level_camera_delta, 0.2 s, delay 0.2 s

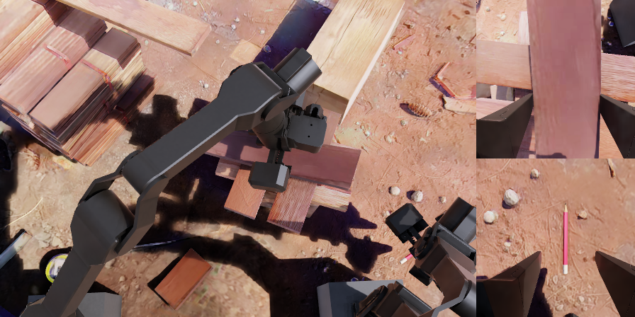R 390 897 136, 33 92 22, 56 -1 -83, 56. L 100 752 286, 36 93 -7, -25 3 -97, 64. Camera 975, 1 94 34, 100 -1 0

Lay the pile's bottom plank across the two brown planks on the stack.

R501499502500499500501 L509517506501502499482
